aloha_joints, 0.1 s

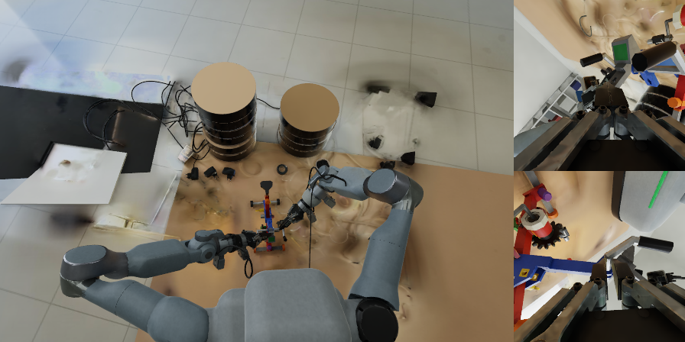R joints -148 -66 55 75 -81 -1 66, 333 -60 286, -51 69 -52, -72 -1 69, 9. L joints -13 -25 95 -124 84 1 -2, 295 -8 342, 22 -84 -50, 59 52 -61, 0. Camera 66 52 1517, 40 -2 -92, -5 -100 0
[-0.222, -0.444, 1.655, -2.164, 1.461, 0.026, -0.040, 0.00, -2.591, -1.146, 0.968, 1.303, -1.419, -0.016, 1.160, 0.09]

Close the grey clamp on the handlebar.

[-0.222, -0.465, 1.612, -2.114, 1.427, -0.002, -0.066, 0.00, -2.591, -1.146, 0.968, 1.303, -1.419, -0.016, 1.160, 0.00]
